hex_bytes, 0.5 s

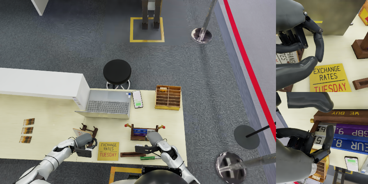R 50 1225 274, -35 94 1, 0 -1 100, 28, tips 68 94 118, 66 121 143, 46 91 76, 21 106 83, 1 113 79. L -277 1179 238, 56 79 -25, -47 6 -88, 0, tips 58 -117 75, 55 -127 120, 32 -104 59, 13 -114 66, -8 -116 61. Camera 1385, 0 88 47, 100 0 0

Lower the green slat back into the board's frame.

6525F0A3181B7BE791AD5800800800800800800800800800800800800800800800800800800800800800FFF800800800800800800800800800800800800800800800
